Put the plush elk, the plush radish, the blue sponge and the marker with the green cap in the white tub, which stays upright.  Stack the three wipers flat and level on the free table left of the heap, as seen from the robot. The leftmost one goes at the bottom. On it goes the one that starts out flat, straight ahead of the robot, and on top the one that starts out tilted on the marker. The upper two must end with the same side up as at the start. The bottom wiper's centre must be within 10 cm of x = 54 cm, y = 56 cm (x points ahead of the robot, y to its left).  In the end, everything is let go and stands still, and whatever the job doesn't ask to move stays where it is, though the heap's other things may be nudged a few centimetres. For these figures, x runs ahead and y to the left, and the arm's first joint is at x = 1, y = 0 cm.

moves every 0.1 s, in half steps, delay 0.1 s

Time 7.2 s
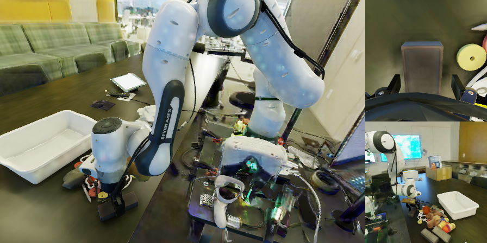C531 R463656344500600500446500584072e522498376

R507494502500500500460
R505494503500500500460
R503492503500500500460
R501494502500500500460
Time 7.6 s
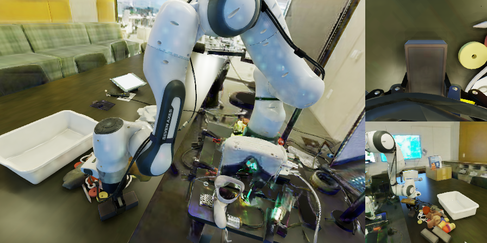C531 R464656344500600500446500584049e522498376

R500494500500500500460
hold
hold
hold
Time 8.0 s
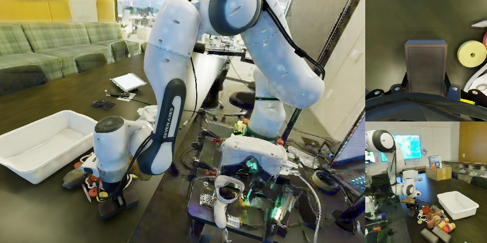C531 R464655344500600500446500584049e523497376

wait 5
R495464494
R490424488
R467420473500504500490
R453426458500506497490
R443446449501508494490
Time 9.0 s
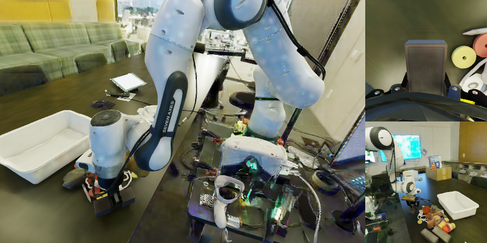C531 R461648342498600500446499584049e525494376

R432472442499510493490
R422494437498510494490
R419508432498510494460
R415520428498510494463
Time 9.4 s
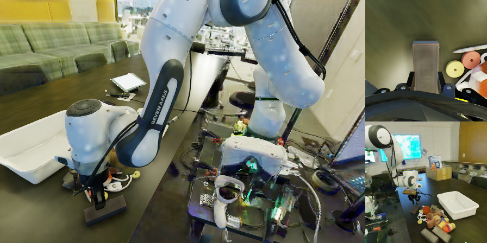C531 R451640336497600501448497586033e526493375

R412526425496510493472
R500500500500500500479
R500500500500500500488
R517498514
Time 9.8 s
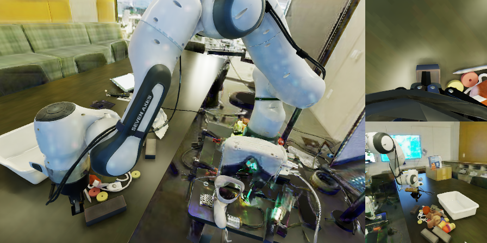C531 R443640329497600502450497587001e523498372

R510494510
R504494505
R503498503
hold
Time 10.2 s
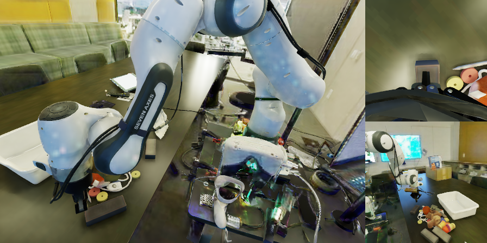C531 R444639330498600502450497587000e523497372

hold
hold
hold
hold
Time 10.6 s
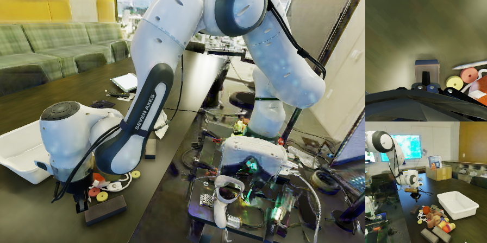C531 R444639331497600502451497587000e524497372

hold
hold
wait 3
R521504516499498498540
R537508529497496497540
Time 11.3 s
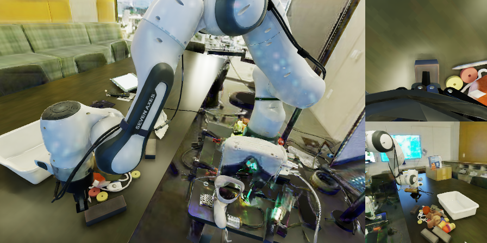C531 R444639331497600502450497587002e524497372

R549510538497496497540
R549508540497496497540
R542504533497496497540
R534500526497496497540
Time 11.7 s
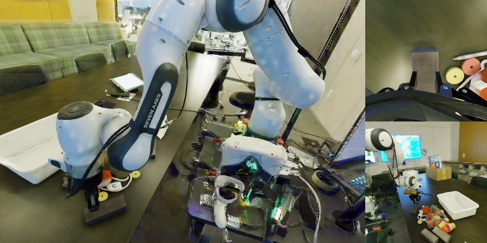C531 R450641336498600502449498586035e524495374

R529498520497496500537
R523498515497498500528
R520498512497498500519
R517498512499498498510
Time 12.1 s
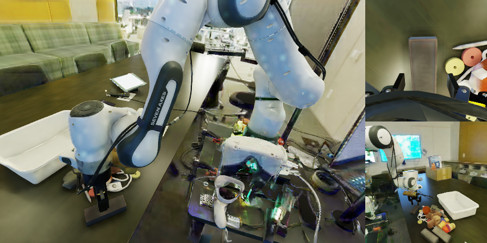C531 R454642339499600501449499586071e525493376

R516500510
R513500510499496498500
R511498507
R505498503
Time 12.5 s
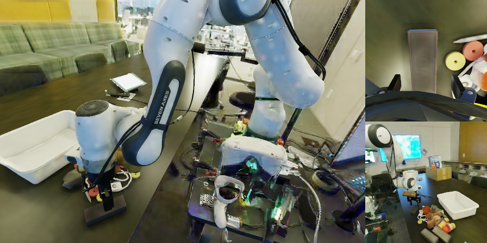C531 R457642341499600501448499586076e526491376

hold
hold
hold
hold
hold
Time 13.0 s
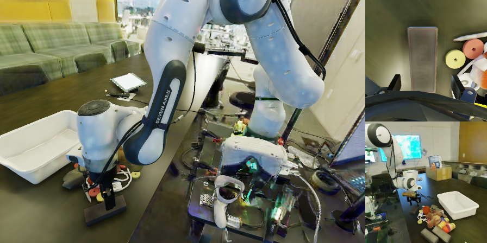C531 R457642341500600501448499585076e526491377

hold
hold
hold
hold
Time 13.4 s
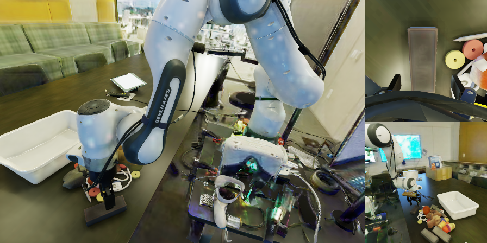C531 R457642341500600500447499585076e526491377

hold
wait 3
R492524496
R486542493499500498500
R484550490
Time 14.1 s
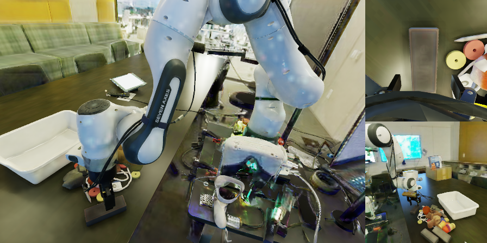C531 R458642341500600500447500585076e526491377

R481560490
R480562491
R480558491
R479552494
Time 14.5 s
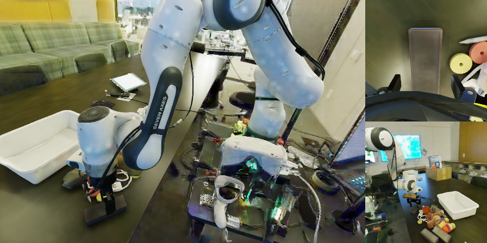C531 R458648340501600499447501585076e524495377

R481542495
R480536498
R482534500
R482530500
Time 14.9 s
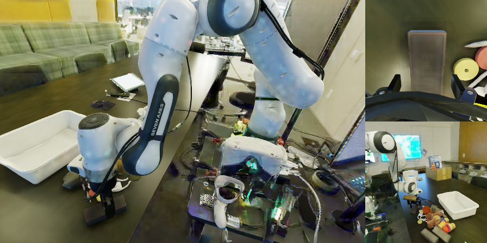C531 R458652340501600499447502585076e522498376

R487524503
R491516505
R491514505
R491512505
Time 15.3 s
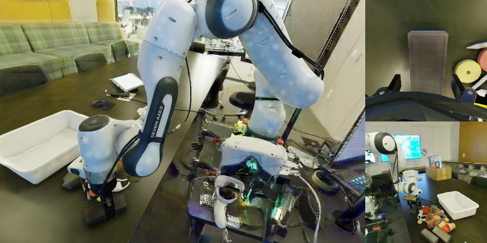C531 R458653339501600498447502585076e521499376

R491512505501500502460
R492512506501500502460
R492512506501500502460
R491512505501500502460
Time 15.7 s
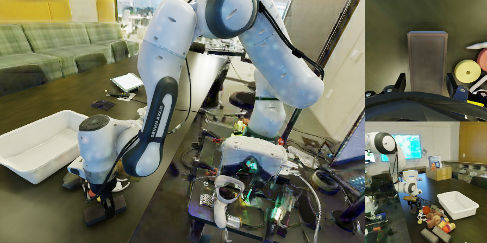C531 R458653339501600498447502585059e521499376

R493512504501500502460
R493512504501500502460
R494512502501500502460
R494512502503500500460
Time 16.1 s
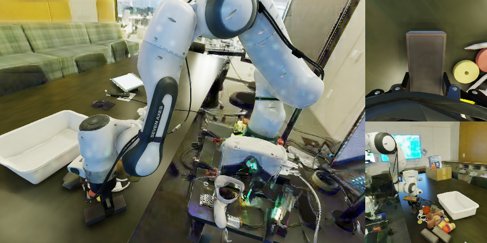C531 R457653340501600498448502585049e521499376

R496512501
R498512501
R500512500
R500512500
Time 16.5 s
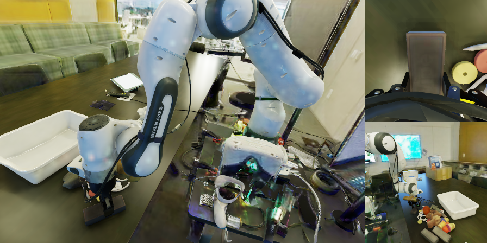C531 R456653340500600499447501585049e521499376

R500512500
R500512500
R500512500
R500512500
R501512502
R500512500
R500512500
R501512502
R496474495
R491436489
R469428471502504499490
R452424457502506499490
R445430442502508496490
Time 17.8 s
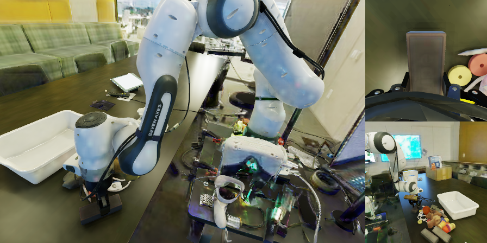C531 R453650339498600499447500585049e522499375

R440446433501512494490
R438462427499514493490
R435476424498516491490
R433488421498516491490
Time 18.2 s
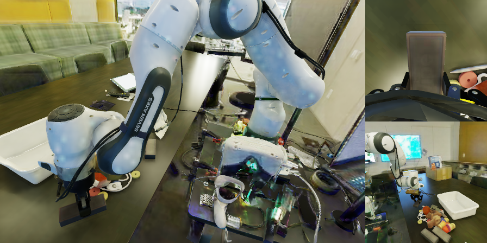C531 R442642332496600500449498586049e522500373

R430494421498516491490
R428496419496516493490
R448496437495512491490
R458510446495512491490
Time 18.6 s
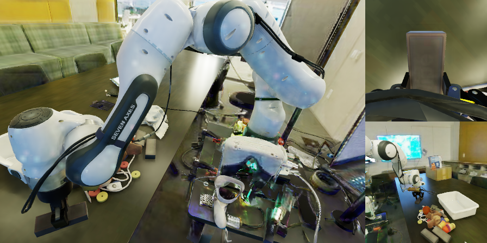C531 R432642323497600501452498588049e519508369

R468520454495512491490
R472526456495512491490
R477524457496510493490
R483520460496510493490
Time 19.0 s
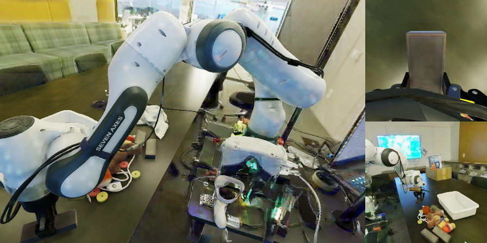C531 R426646319497600501453498589049e517517366

R486510465496510493490
R493504472496510493490
R499502477496510493490
R503502482496508493490
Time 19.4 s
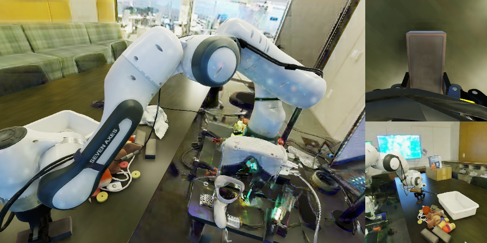C531 R423650316497600500454498589049e516525365

R507502484498508491490
R507502484498508491490
R509496485498508491490
R509492485496508493490
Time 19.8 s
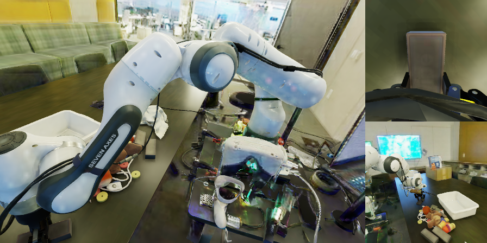C531 R423653316497600501455498589049e515527364

R511492485496508493490
R511492485496508493490
R511492485496508493490
R511492485496508493490
R511492488498506494490
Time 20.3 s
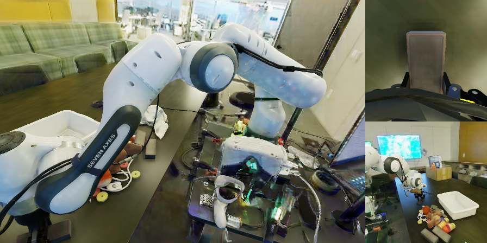C531 R423653316498600500456499590049e515528364

R508492491499504496490
R503492495
R499494498
R498496501
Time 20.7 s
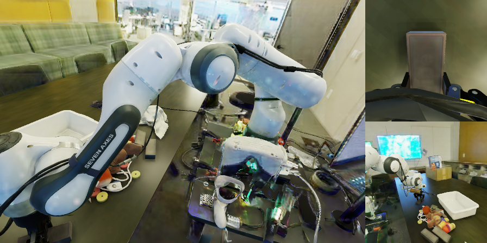C531 R424652314500600499458501591049e516528364

R497498503
R500498503
hold
R500500503500500500527
R500500503500500500527
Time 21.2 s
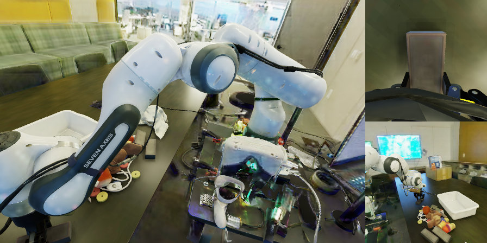C531 R424652314500600499458501591049e516528363

R500500503500500500527
R500500503500500500520
R500500503500500500511
hold
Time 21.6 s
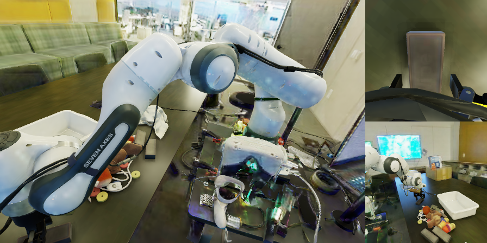C531 R424652314500600499458501591075e516528364

hold
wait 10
R505450503
R508402506
R519376523500492500500
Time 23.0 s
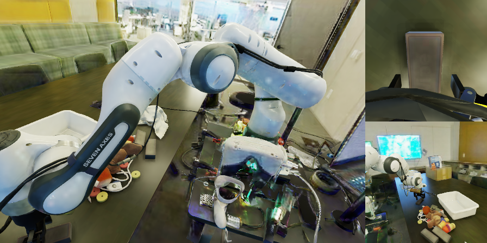C531 R423651314500600499458501591076e516526364

R535366539500488497500
R555394567499480496500
R568428584499474496500
R576456593500470497500
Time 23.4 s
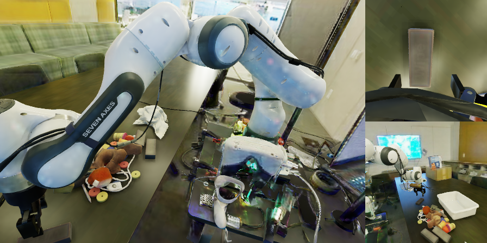C531 R424634318499600499454500589076e518513367

R575476594497468500500
R572484591497466503500
R569488591498466504500
R566486590499464506488
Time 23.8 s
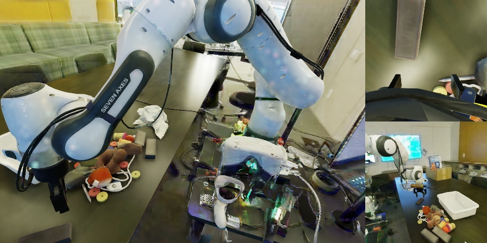C531 R432632332502600498442502582076e520501375

R565486589498464507488
R563484586498464507491
R561484587497464505500
R561482587498464507500
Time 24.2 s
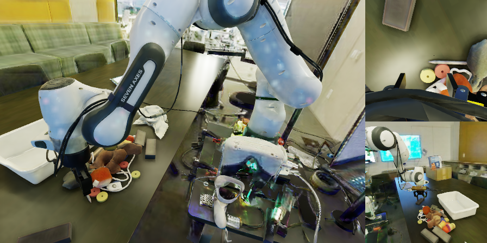C531 R440633345502600498431503572064e523494383

R558482587498464507500
R557482585498464507500
R557482585498464507500
R556482584496464508500
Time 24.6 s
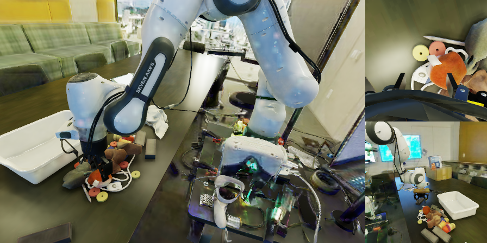C531 R447633359503600498420504560064e526488390

R554484582496464508500
R554484582496464508500
R553484583496464508500
R552482582498464510500
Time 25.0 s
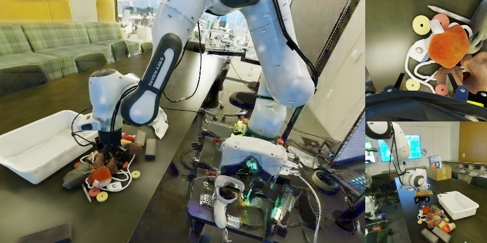C531 R455633372503600496412504547064e530484398

R550482583499464508500
R550482580499464508500
R550482580499464508500
R548482580498464510500
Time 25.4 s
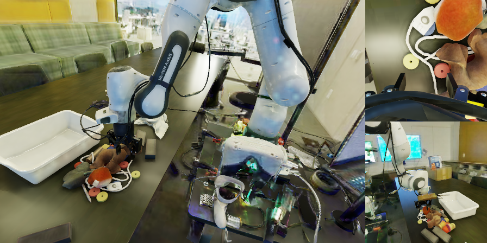C531 R462633385503600496406505533064e534480405

R548482580498464510500
R547482583498464510500
R547484583498464510500
R546484581499464508500
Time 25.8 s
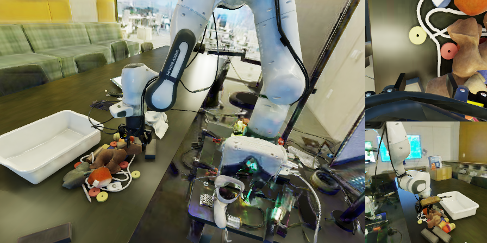C531 R470633398503600494402504518064e539478412

R545490580499464508500
R543494578499464508500
R538498572500466510500
R526498551500474510500
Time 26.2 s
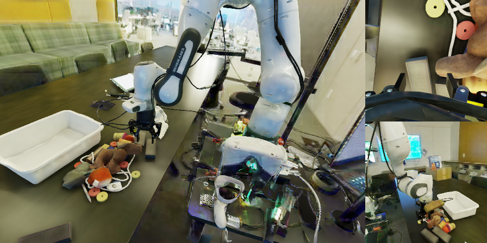C531 R477633411504600494400504503064e543477418

R518508534500478510500
R509516521499482508500
R506524516499484508500
R501528517499486508500
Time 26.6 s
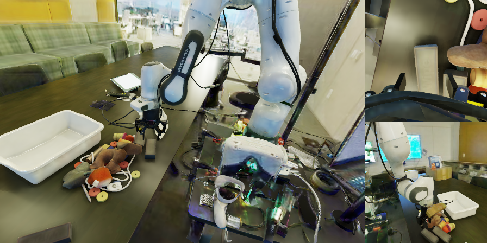C531 R482635418504600494400504494064e545477422

R499526514499488508500
R495526509499492508500
R489522506499492508500
R487522506501494507500
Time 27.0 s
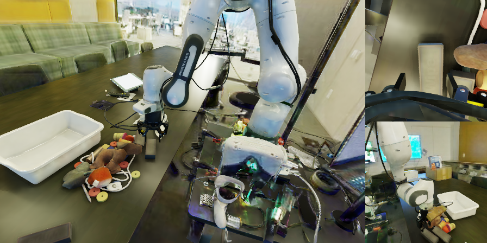C531 R484639419504600493400504491064e544479424

R485522504501494507500
R483522504502494509500
R480520501502494509500
R478514502502496509500
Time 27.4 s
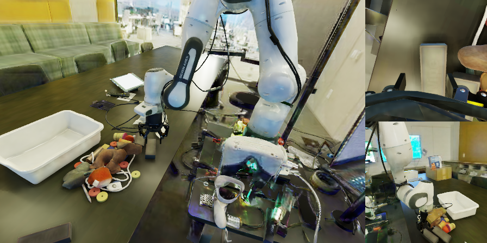C531 R485642420504600493401503490064e543480425

R478510502501496507500
R478504502501496507500
R480502504501496507500
R481502502501496507500
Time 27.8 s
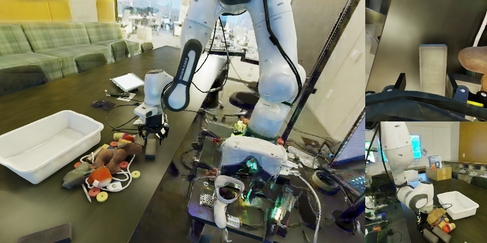C531 R484643419504600493401503490064e541481425

R481502502501496507500
R484502503502498506500
R488504502
R494502499
